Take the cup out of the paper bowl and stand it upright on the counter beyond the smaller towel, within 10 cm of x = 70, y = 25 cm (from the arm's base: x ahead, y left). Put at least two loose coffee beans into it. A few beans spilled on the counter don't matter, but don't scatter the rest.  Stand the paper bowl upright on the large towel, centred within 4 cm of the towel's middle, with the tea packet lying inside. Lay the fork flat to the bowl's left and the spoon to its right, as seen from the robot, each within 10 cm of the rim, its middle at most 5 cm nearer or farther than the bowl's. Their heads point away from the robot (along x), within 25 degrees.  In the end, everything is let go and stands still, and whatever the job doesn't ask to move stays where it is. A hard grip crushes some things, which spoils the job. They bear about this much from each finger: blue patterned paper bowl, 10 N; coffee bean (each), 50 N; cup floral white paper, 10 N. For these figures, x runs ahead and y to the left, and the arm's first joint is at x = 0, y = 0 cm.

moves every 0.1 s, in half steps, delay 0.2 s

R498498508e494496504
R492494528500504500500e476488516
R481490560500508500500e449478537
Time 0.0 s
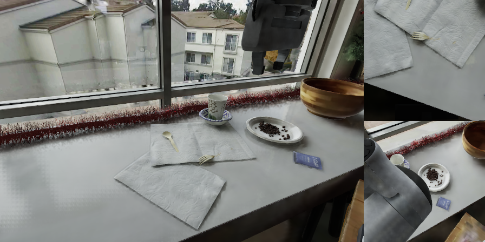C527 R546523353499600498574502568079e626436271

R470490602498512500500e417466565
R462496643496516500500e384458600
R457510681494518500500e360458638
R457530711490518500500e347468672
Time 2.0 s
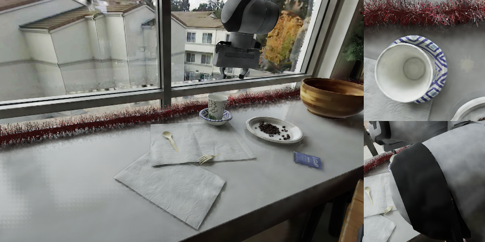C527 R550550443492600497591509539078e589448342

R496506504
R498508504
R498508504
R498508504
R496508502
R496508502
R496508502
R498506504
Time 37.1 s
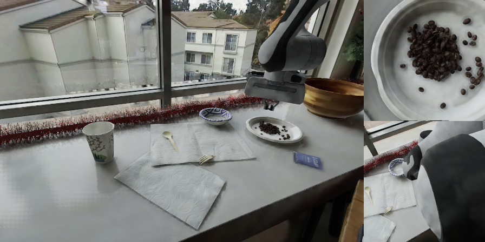C527 R580572418500600501589500455007e595442335

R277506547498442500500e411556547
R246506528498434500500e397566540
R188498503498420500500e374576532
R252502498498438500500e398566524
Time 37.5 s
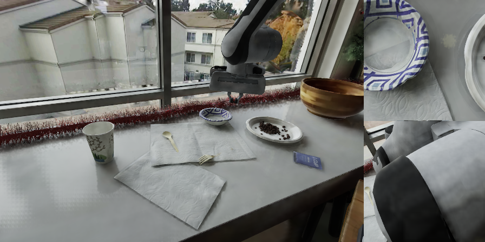C527 R547568424500600501598500482007e583446338

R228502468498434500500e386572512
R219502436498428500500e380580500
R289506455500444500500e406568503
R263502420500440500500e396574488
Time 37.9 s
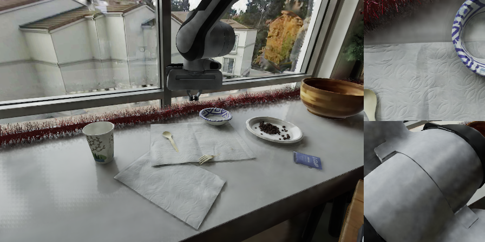C527 R506565418500600500599500516007e569453338

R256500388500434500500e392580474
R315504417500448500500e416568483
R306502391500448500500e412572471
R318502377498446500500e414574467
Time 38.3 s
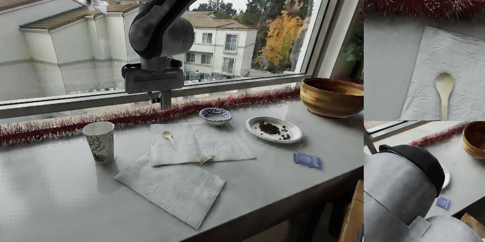C527 R472563402500600500590500544007e555460334

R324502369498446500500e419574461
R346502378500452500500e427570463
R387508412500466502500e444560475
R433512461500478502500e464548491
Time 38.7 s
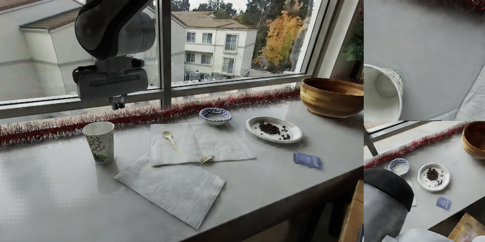C527 R447560381501600500576499565007e545466327

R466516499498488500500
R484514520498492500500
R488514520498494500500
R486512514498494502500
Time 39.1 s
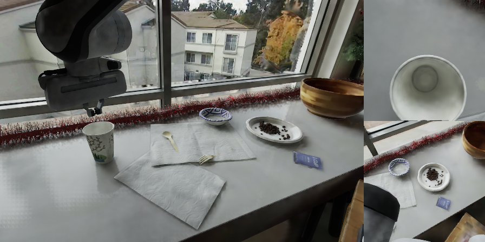C527 R438560371501600501570499572007e540469323

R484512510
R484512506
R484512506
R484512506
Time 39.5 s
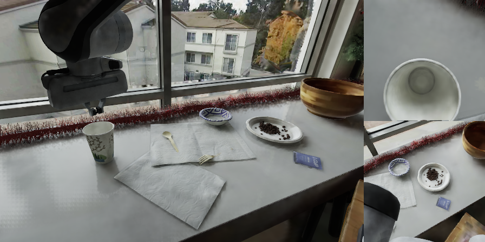C527 R438560373501600501569499572007e540470323

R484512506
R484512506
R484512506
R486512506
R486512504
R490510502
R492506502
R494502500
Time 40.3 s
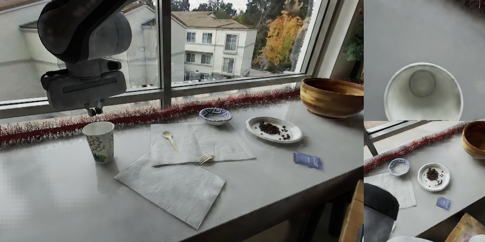C527 R437561373501600501568499573007e539471324

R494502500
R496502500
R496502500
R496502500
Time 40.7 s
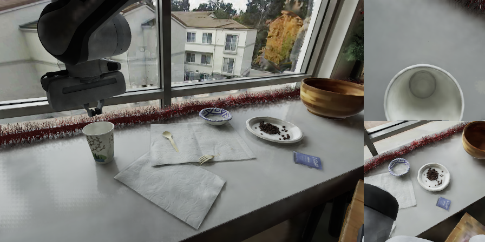C527 R436562373501600501568499573007e539472324

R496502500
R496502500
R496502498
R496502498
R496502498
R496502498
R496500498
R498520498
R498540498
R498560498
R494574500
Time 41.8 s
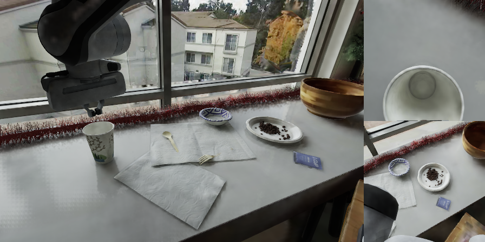C527 R436562374501600501568499574007e539472324

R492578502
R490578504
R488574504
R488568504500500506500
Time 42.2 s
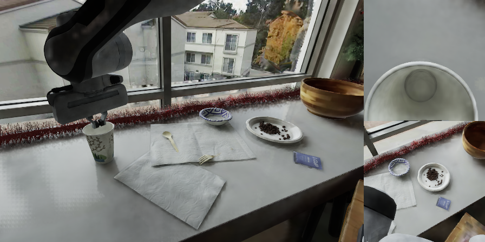C527 R437572373503600500567498574007e537477325

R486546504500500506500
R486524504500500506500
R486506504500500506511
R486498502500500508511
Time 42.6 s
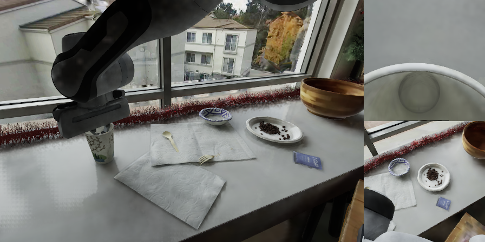C527 R438582374503600500567498574007e535482326

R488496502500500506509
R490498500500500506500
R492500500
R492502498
